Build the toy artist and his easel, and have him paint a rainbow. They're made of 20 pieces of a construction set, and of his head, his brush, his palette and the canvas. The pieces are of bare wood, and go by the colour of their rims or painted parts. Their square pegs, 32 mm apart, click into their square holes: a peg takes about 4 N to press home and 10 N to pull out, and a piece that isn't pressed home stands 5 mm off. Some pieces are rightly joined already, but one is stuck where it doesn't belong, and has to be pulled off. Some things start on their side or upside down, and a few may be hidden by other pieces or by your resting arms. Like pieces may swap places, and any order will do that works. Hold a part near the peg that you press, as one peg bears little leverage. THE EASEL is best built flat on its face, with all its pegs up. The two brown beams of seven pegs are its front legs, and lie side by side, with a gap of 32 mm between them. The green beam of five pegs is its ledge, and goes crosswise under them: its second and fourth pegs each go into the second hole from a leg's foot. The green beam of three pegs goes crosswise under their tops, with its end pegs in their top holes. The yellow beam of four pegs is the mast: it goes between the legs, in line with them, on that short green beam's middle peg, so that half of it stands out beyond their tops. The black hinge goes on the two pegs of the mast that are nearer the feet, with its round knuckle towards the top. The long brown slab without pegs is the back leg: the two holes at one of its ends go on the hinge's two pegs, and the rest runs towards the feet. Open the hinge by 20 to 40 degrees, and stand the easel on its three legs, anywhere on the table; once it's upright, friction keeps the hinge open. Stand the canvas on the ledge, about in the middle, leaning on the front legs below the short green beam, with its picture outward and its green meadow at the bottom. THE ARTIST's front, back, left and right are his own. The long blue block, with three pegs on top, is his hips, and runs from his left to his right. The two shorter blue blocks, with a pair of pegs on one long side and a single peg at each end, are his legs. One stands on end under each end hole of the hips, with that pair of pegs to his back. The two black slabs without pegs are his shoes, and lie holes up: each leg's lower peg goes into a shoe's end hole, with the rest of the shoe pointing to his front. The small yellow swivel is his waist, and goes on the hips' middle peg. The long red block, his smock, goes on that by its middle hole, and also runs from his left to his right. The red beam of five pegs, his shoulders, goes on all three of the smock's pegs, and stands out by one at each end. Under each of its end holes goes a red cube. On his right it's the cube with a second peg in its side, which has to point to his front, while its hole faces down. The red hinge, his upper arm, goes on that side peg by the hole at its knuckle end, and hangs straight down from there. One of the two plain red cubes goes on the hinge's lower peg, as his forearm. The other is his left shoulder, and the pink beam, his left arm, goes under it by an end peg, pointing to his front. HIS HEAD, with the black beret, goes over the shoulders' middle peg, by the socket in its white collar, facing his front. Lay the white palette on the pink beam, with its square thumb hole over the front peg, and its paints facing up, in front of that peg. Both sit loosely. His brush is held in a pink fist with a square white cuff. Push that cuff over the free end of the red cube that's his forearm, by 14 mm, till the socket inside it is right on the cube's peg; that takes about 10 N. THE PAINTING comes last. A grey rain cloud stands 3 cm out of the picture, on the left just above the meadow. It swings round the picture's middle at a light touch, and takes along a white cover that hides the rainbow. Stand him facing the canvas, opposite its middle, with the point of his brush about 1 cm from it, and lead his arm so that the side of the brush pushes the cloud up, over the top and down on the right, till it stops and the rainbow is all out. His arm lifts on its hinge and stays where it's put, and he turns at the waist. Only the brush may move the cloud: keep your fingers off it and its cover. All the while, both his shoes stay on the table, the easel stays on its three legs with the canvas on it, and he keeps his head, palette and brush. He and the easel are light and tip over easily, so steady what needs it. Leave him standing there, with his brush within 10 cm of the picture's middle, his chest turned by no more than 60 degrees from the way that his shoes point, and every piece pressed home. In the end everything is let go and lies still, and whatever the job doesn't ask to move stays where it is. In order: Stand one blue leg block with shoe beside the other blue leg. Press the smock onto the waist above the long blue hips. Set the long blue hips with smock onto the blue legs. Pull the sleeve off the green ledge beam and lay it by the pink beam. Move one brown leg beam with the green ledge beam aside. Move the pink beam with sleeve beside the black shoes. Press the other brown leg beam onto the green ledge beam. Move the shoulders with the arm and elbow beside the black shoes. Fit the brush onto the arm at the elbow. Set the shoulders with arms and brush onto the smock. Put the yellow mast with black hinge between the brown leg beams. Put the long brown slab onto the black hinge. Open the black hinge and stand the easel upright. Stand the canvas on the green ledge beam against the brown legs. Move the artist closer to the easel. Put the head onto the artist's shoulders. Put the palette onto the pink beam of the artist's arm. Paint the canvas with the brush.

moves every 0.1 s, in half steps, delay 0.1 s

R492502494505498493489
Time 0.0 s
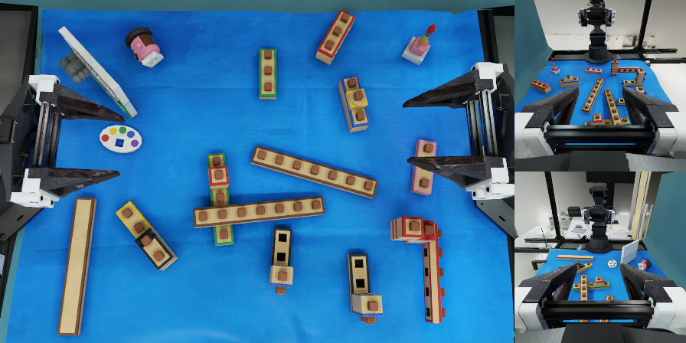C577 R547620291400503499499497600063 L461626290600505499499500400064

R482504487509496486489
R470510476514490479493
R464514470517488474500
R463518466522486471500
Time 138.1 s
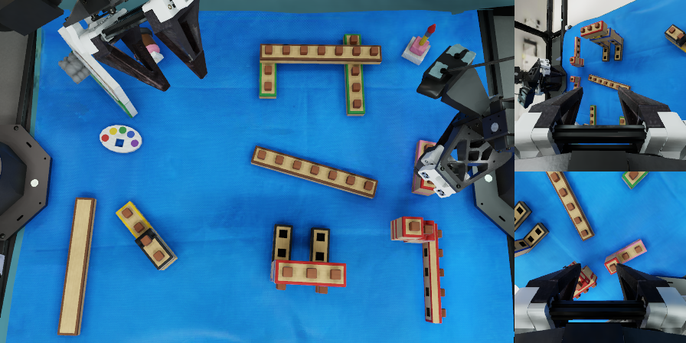C577 R566656293476597502565514575051 L481612301547564440419558498051

R537524485512456495500
R537526485512456495500
R537528487513456493500
R537528487513454493500
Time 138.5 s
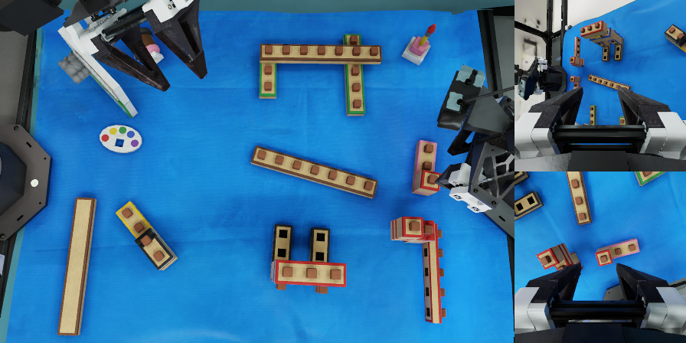C577 R573658291475597503542508590051 L481612301547564440419558498051

R526536493510464493500
R514542495509476492500
R507540499507484493500
R503536497505486493500
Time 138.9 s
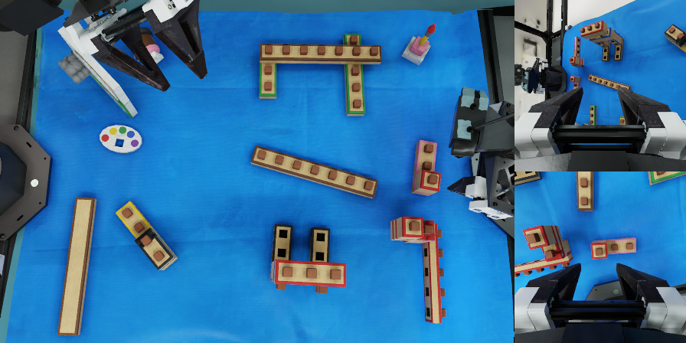C577 R578663290475597503525503597051 L481612301547564440419558498051

R501528499503490494500
R501524499502496493500
R500526500502496493500
R500528500502498493500
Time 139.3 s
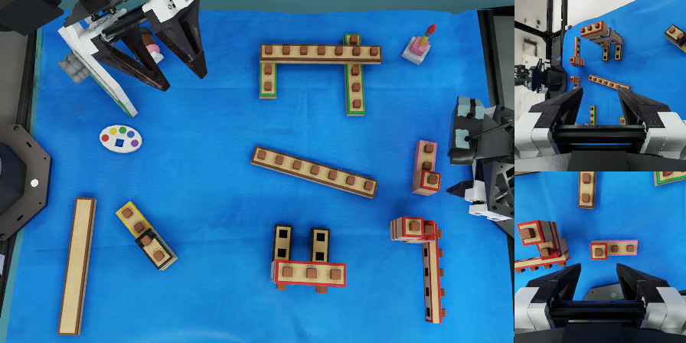C577 R578666290474597504520502598051 L481612301547564440419558498051

R497530500502498493500
R499528501503498492500
R500522500503500492500
R501516501502500493500
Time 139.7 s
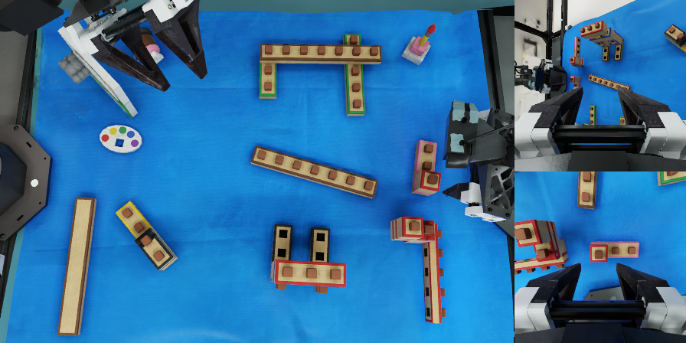C577 R578668290474597504519501598051 L481612301547564440419558498051

R501514499502500493500
R500512500502500493500
R499510499500498494500
R500512497502498493500
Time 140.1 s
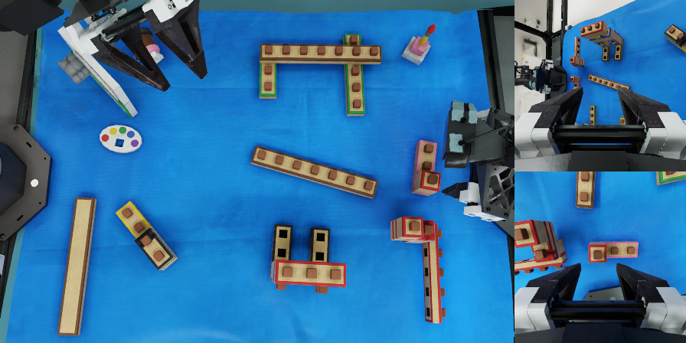C577 R578669290474597504519501598051 L481612301547564440419558498051

R501512499502498493500
R500510497499500493500
R501512499500500492500
R501512499502500493500
R500512500502500493500
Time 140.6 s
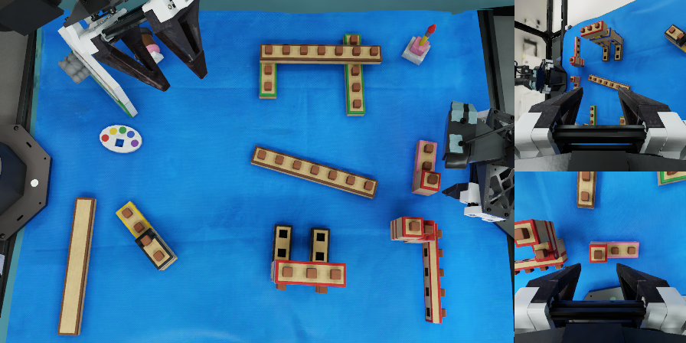C577 R578669290474597504519501598051 L481612301547564440419558498051

R499510499502500493500
R501512499502500493500
R501512499502500493500
R500512497499498493500
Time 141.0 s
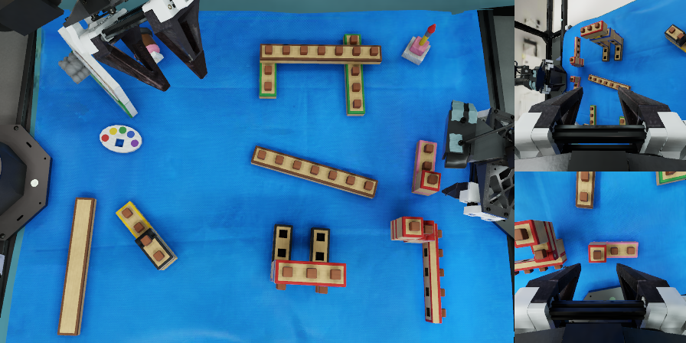C577 R578669290474597505519500598051 L481612301547564440419558498051

R500512497499498493500
R501512499502500493500
R500512500502500493500
R501512499502500493500
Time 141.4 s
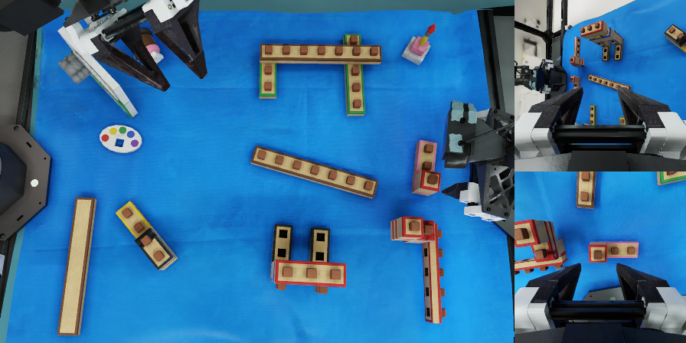C577 R578669290474597504519501598051 L481612301547564440419558498051

R500510497502500493500
R500510497500500494500
R500512497502498493500
R500510497502498493500
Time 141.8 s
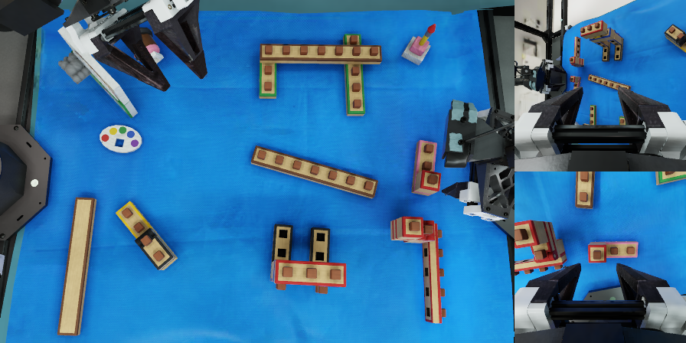C577 R578669290474597505519501598051 L481612301547564440419558498051

R499522496502496493500
R495534494502496493500
R492544494503496492500
R495544494503496492500
R497536494500496492500
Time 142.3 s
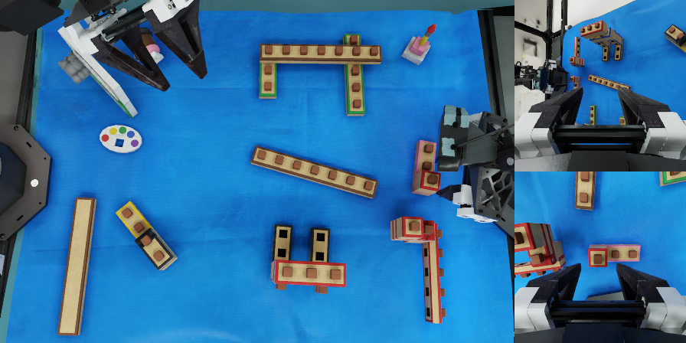C577 R576672290475597505518500598051 L481612301547564440419558498051

R497532497500498492500
R499530501502500493500
R499530501502500493500
R500526503502502493500
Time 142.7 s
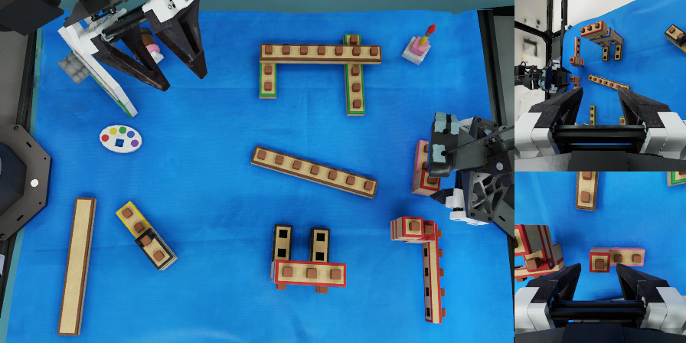C577 R575676290475597505517500599051 L481612301547564440419558498051

R500526503502502493500
R500528503502502493500
R500526503502502493500
R501520501502500493500
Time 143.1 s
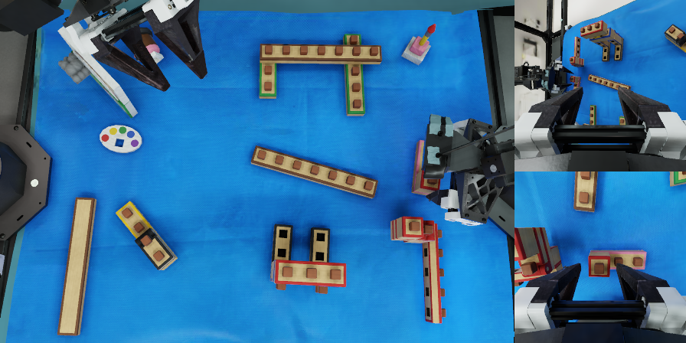C577 R575678290475597505517499599051 L481612301547564440419558498051

R503514500500498494500
R504512502500500494460
R504512502502500493460
R503512500500500494463
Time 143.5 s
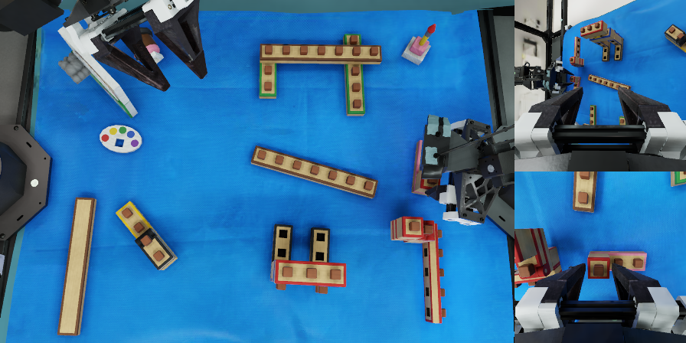C577 R575679290475597505517499599034 L481612301547564440419558498051

R501510499500500494471
R504512499500500494471
R503512500502500493471
R504512499502500493490
R504512499502500493490
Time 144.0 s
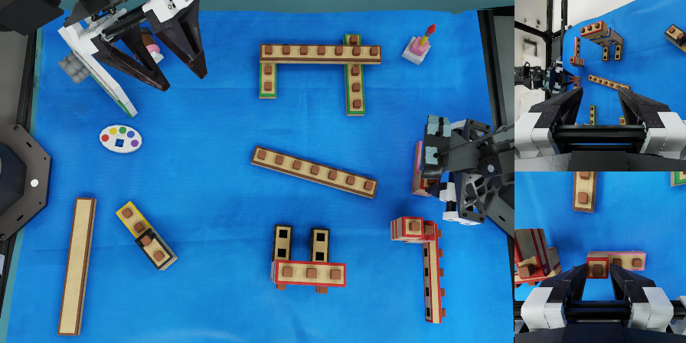C577 R575679290475597505517499598030 L481612301547564440419558498051

R504512499500500494490
R504512499500498494490
R504512499502498493490
R501512499502498493490
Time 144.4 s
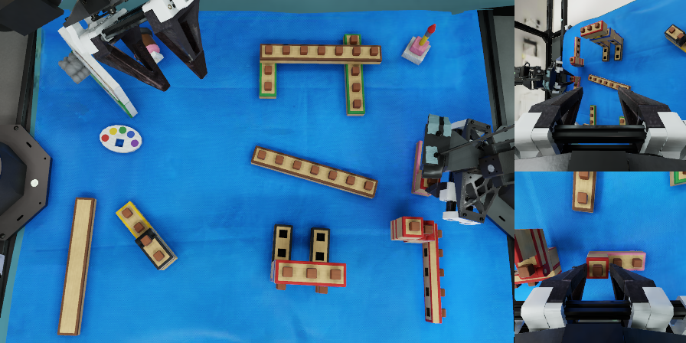C577 R575679290475597505517499598030 L481612301547564440419558498051

R503512500500500492490
R503512500500500494490
R504512499500500494490
R503512500500500494490
R503512500502500493490
R504512499502500493490
R504512499500500492490
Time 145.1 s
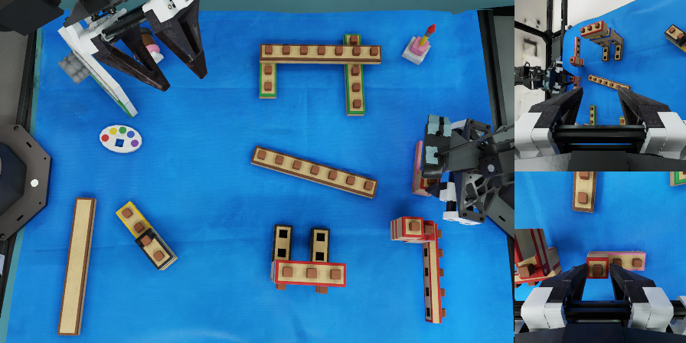C577 R575679290475597505517499598030 L481612301547564440419558498051

R504512499500500492490
R504512499502498493490
R499482496499498496490
R493450493499498499490
R492424494
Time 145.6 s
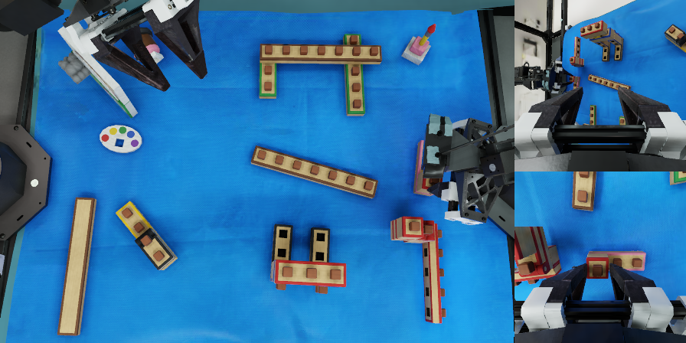C577 R575677290476597505517499599030 L481612301547564440419558498051

R492414494
R489400491500492494490
R482388487502484493490
R470412482503472492490
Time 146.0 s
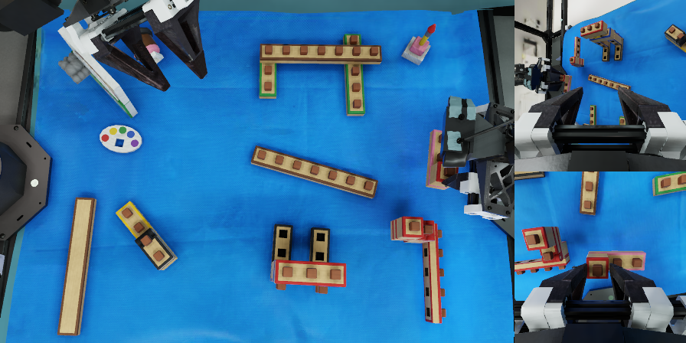C577 R575661290475597505515499599030 L481612301547564440419558498051

R461444479503462489490
R456472476502458487490
R454486474500458489490
R452492474500458489490
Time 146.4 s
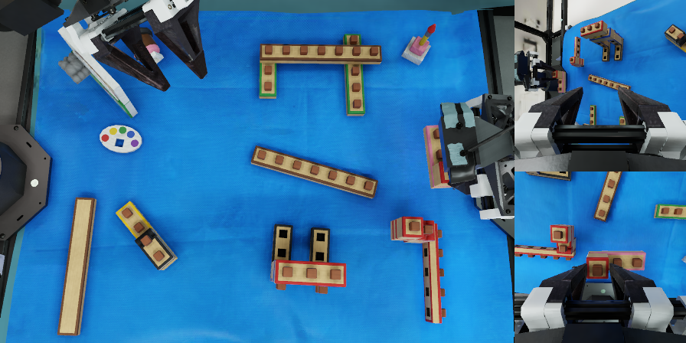C577 R570651287479598501491497600030 L481612301547564440419558498051

R449494474500458492490
R449496474500458492490
R449494474499458493490
R449496474499458493490
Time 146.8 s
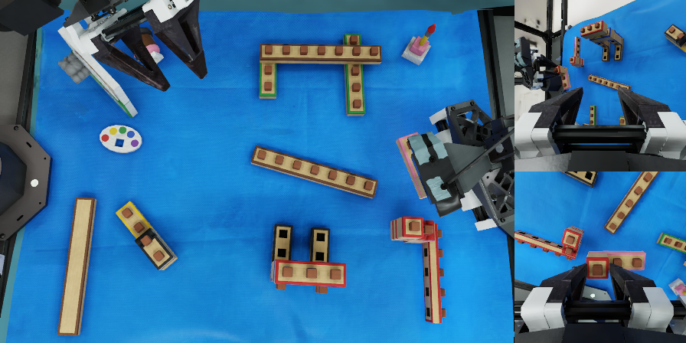C577 R563649283483599497464497593030 L481612301547564440419558498051

R447498472497458494490
R447502472497458494490
R446502474497458494490
R447504472496458496490
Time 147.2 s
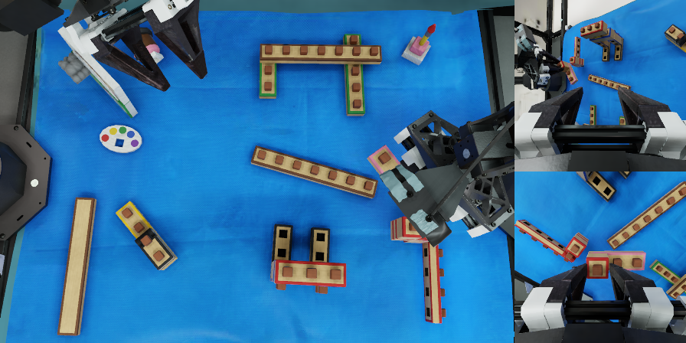C577 R556648279487599492439498579030 L481612301547564440419558498051

R447506472494458497490
R447508472496458498490
R444508472496458498490
R446510471493458498490
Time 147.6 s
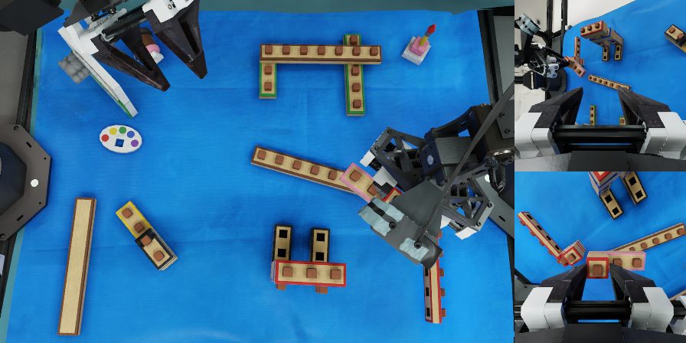C577 R549649276491599488420500559030 L481612301547564440419558498051

R445512469493458498490
R445514469492458500490
R446516471493458501490
R446518471491460502490
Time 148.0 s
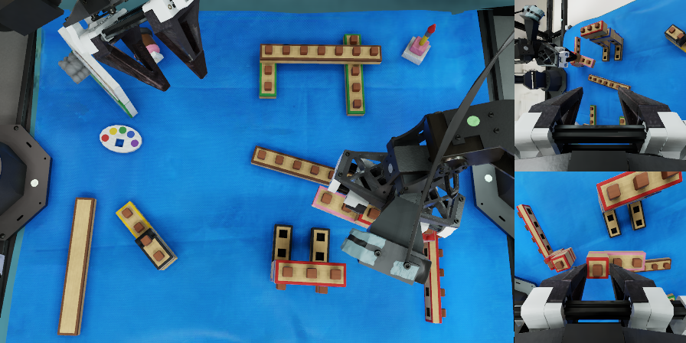C577 R541650272494598483406501534030 L481612301547564440419558498051

R446520471490460501490
R450536475491464502490
R456550478493472501490
R468540486494484500490
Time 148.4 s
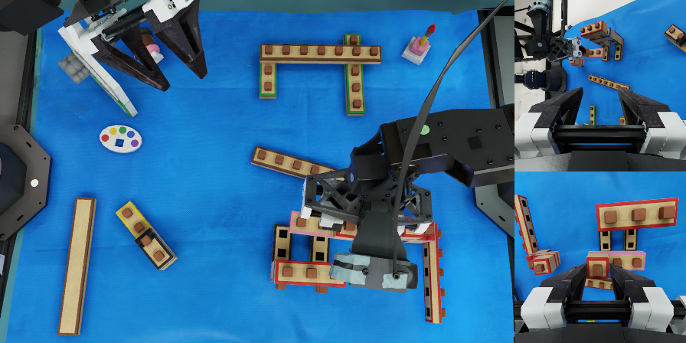C577 R533654268498597478400500510030 L481612301547564440419558498051

R479540492496494498490
R483540496
R489544497
R496544498
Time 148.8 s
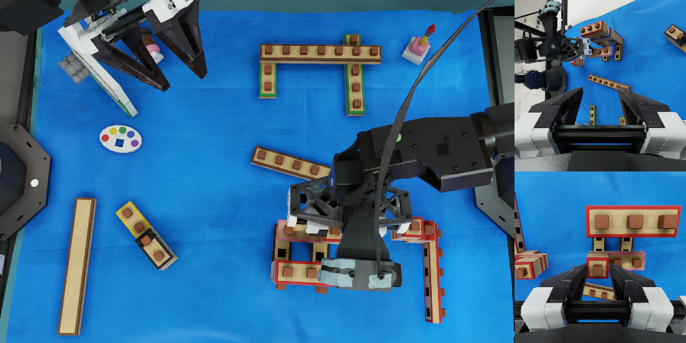C577 R530660267497597476400498505030 L481612301547564440419558498051

R497538497
R497530497
R500528497
R501530499
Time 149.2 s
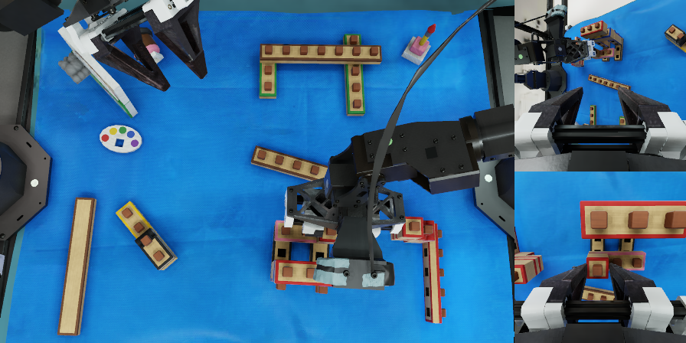C577 R530664268497597476400498505030 L481612301547564440419558498051

R500532497
R501532499
R501528499
R500522497
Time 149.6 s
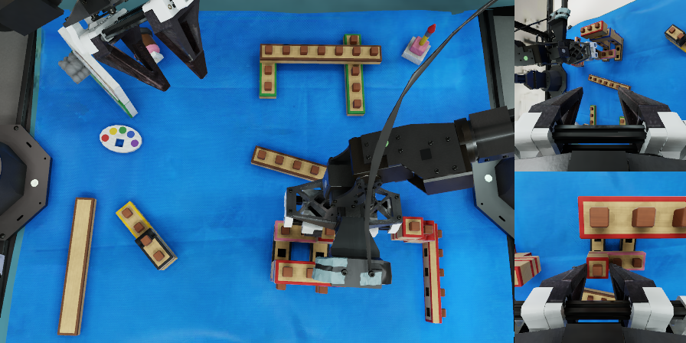C577 R530667268497597476400498505030 L481612301547564440419558498051

R500518497
R502516496
R502516496
R502516496
R502516496
R502514496
R500514497
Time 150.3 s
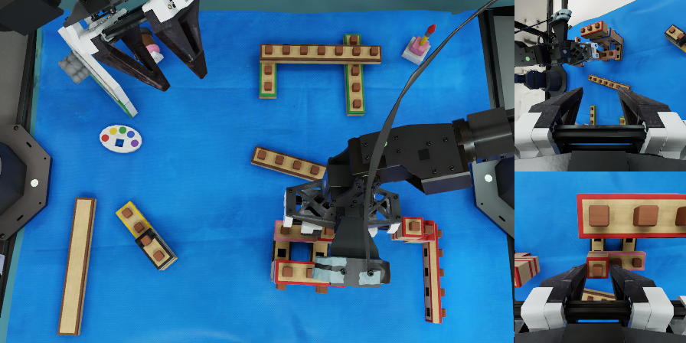C577 R530668268497597476400499505030 L481612301547564440419558498051

R500510497
R503510497
R502508496
R502508496
R500508497
R500508497
R500506497
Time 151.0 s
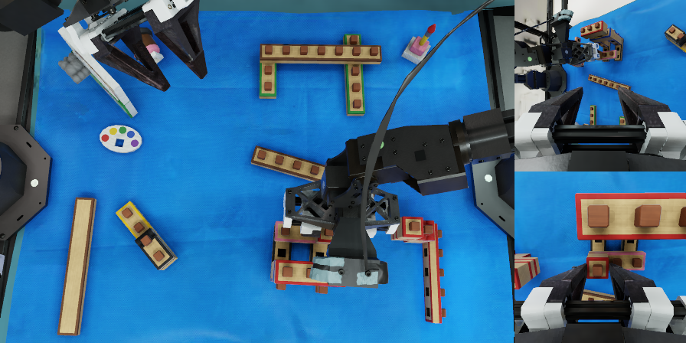C577 R530668268498597476400499505030 L481612301547564440419558498051

R500506497
R500506497
R501504499
R501506499
R502506496
R499504499
R500504500
R499504499
R499504499
R500506497
hold
R500504497
R500514500500502500490
R500522500499504499490
R501526499
R500524500
